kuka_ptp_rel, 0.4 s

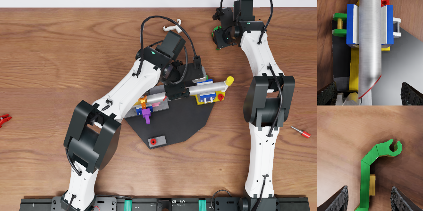R joints 1 149 129 -41 -11 -17, 614 -210 35, 47 19 -86, 35 -94 -1, 44. L joints -31 123 101 -49 24 44, 381 -62 104, 4 -49 -87, -99 -16 4, 65. Camera 41 24 908, 32 0 -95, 0 -100 0

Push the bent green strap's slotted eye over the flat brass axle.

R: PTP_REL {A1 0.14, A2 2.05, A3 2.11, A4 -0.07, A5 0.08, A6 0.12}
R: GRIP(43.9)
L: GRIP(66.1)
